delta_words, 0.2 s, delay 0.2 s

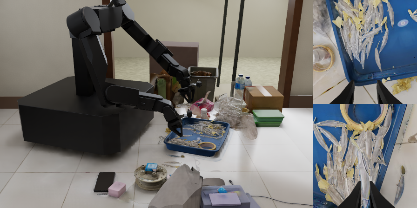R 128 785 1684, 44 90 0, -5 3 -100, 11. L 203 699 1976, 31 94 -14, -56 6 -83, 28. Camera 876, 0 34 94, 100 0 0

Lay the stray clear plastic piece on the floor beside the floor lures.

R right 4 down 10 near 102 tipnear 1 cw 17 tipright 1 close 9 L right 0 tipaway 0 open 1
